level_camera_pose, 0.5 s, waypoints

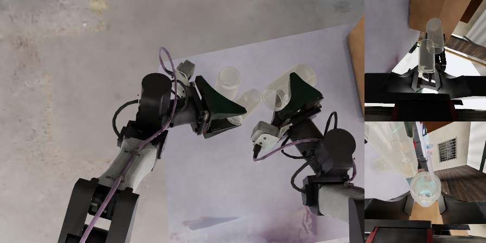R 222 867 331, -51 9 86, 23 -94 24, 61. L 113 865 269, 94 22 27, 14 -95 28, 43. Camera 1821, 0 96 28, 100 0 0
R555717333449509586523406524061 L528716317594522527514405528043

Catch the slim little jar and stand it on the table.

R555729333439518577551435556042 L532738317576563513544435561028
